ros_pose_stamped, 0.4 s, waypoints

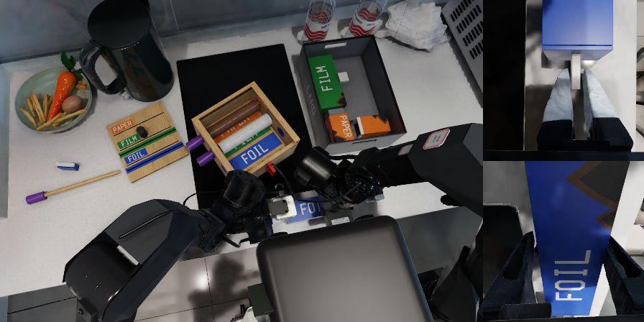R 223 -171 34, 0 0 -100, -100 4 0, 46. L 228 -63 17, -3 -64 -76, -100 4 0, 6. Camera 162 40 743, 29 -7 -96, -24 -97 0
right_pose: {position: {x: 0.2234, y: -0.1710, z: 0.0339}, orientation: {x: 0.691, y: -0.723, z: 0.000, w: 0.000}}
right_gripper: {position: 0.0461}
left_pose: {position: {x: 0.2281, y: -0.0631, z: 0.0169}, orientation: {x: 0.650, y: -0.679, z: 0.236, w: 0.248}}
left_gripper: {position: 0.0056}

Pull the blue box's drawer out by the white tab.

right_pose: {position: {x: 0.2253, y: -0.1699, z: 0.0350}, orientation: {x: 0.690, y: -0.724, z: -0.001, w: 0.001}}
right_gripper: {position: 0.0000}
left_pose: {position: {x: 0.2321, y: -0.0119, z: 0.0176}, orientation: {x: 0.649, y: -0.679, z: 0.236, w: 0.249}}
left_gripper: {position: 0.0000}
